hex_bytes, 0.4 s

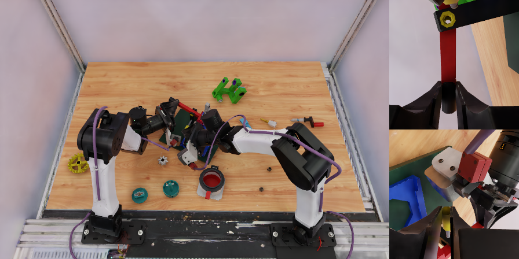R -53 875 510, -78 59 21, -52 -80 29, 12. L -86 858 632, 84 13 53, -22 97 12, 18. Camera 954, -2 86 52, 100 2 0

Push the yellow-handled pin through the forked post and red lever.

7F78088057EA7F1805FFF800800800800800800F88
